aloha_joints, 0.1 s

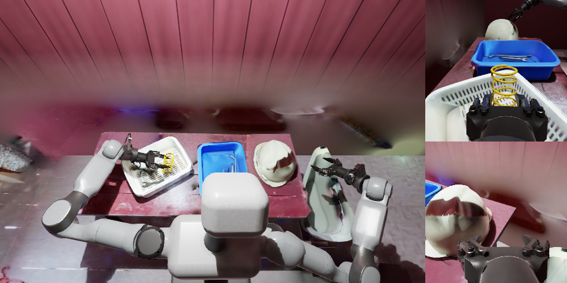R joints 68 -26 -80 88 37 -32 -70, 418 -561 124, 70 41 -58, 50 -86 0, 89. L joints 145 12 -105 -92 -60 0 70, 427 232 102, 5 -87 -50, -100 -7 1, 50. Camera -130 24 1178, 54 -2 -84, -1 -100 2
[2.524, 0.203, -1.833, -1.601, -1.040, -0.005, 1.219, 0.56, 1.191, -0.461, -1.394, 1.541, 0.653, -0.554, -1.229, 1.00]

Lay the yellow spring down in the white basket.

[2.434, 0.281, -1.858, -1.602, -0.881, 0.121, 1.311, 0.43, 1.191, -0.461, -1.394, 1.541, 0.653, -0.554, -1.229, 1.00]
